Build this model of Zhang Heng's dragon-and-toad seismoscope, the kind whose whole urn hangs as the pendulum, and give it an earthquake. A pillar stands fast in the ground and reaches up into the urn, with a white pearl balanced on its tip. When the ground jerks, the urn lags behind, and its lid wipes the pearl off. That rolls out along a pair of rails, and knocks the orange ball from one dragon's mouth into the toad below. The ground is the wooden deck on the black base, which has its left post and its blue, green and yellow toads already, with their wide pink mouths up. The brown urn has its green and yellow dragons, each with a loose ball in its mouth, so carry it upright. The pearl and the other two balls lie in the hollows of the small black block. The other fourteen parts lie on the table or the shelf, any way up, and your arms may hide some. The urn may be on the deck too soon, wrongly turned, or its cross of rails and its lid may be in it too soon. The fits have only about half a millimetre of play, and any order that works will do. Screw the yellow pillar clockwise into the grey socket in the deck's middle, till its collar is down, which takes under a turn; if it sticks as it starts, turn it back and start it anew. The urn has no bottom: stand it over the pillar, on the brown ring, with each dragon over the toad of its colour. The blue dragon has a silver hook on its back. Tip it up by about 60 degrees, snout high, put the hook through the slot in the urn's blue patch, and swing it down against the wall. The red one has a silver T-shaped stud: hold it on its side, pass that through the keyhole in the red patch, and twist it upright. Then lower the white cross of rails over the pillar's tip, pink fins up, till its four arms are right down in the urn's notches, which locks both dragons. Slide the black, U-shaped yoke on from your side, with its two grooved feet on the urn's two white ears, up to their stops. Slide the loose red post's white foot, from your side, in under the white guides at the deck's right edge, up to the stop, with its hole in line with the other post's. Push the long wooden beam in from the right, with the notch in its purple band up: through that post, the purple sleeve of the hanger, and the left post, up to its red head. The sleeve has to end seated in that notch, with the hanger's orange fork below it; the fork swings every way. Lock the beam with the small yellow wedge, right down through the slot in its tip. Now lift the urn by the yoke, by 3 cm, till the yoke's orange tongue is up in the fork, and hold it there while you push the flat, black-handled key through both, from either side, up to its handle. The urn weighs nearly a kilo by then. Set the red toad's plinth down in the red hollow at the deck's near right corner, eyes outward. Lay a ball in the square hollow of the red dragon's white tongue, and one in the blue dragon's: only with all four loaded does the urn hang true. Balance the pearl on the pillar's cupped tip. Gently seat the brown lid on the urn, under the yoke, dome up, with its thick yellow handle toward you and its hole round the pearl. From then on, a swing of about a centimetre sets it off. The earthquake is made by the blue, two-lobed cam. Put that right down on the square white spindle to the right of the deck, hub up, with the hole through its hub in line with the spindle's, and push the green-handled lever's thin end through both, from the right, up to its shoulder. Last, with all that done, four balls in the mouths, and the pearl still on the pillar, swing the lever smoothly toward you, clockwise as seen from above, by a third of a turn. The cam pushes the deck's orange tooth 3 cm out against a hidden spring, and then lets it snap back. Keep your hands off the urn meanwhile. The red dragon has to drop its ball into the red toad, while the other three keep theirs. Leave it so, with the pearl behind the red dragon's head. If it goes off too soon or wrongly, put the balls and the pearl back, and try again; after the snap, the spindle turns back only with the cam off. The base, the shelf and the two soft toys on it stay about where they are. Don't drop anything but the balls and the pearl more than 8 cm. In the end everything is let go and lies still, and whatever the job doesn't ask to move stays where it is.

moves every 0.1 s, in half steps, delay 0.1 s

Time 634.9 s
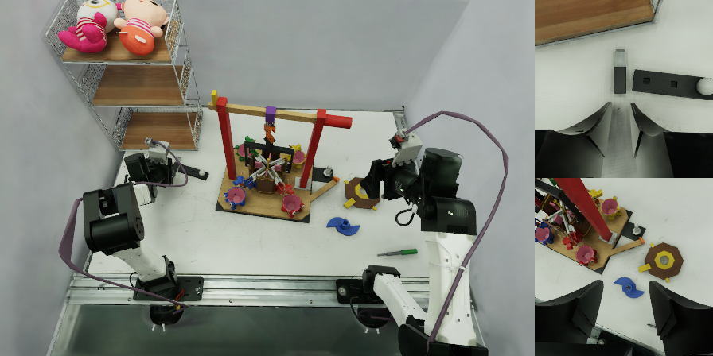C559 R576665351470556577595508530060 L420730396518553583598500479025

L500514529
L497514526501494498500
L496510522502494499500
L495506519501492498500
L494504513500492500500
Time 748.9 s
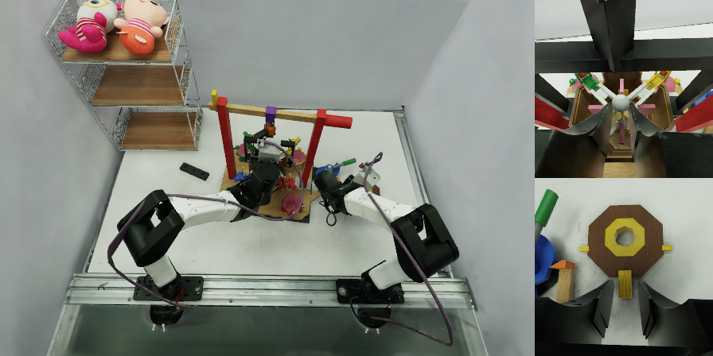C559 R583724366565557551562500422031 L508694387514519597599501486022

L503490503
L501492502
L503490503
L501490502
L502492501
L502494501
hold
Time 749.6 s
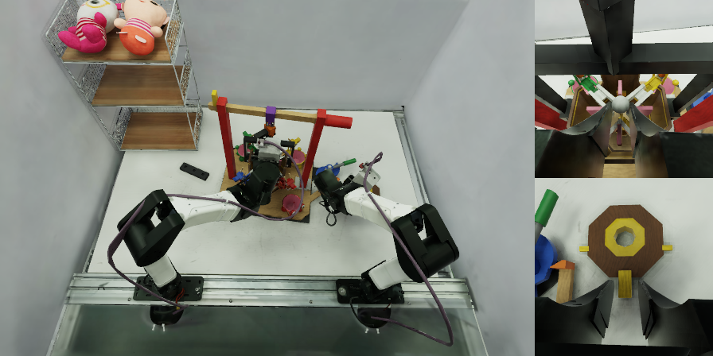C559 R583724366565557551562500422031 L508693387514518597599500486022

L498500501500500500507
L498500501500500500507
L498500499499500502505
hold
hold
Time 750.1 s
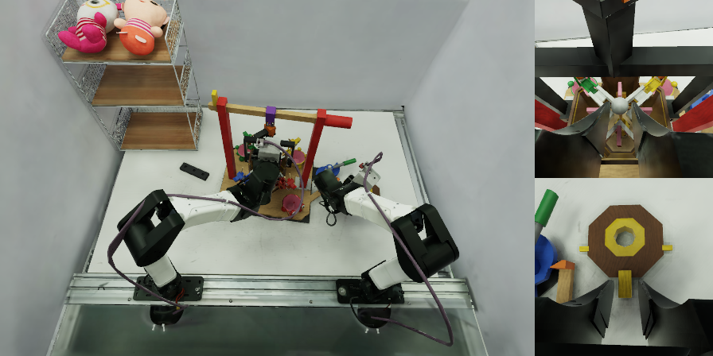C559 R583724366565557551562500422031 L509693387514517597599500486029

hold
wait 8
L498498499
L498496499
L499494498
L497494495
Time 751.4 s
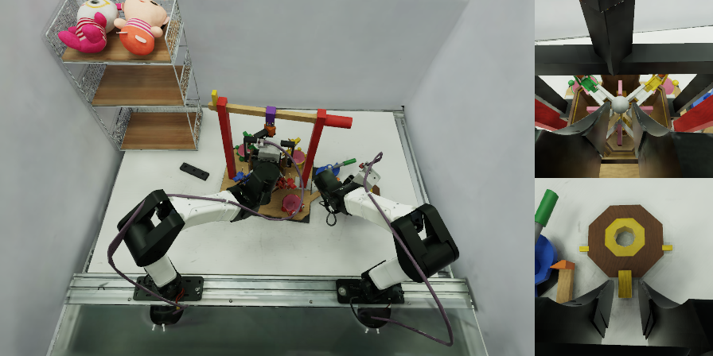C559 R583724366565557551562500422031 L508693387514518597599500486029

L498492491
L494488490
L494486486
L493484481
L491482474
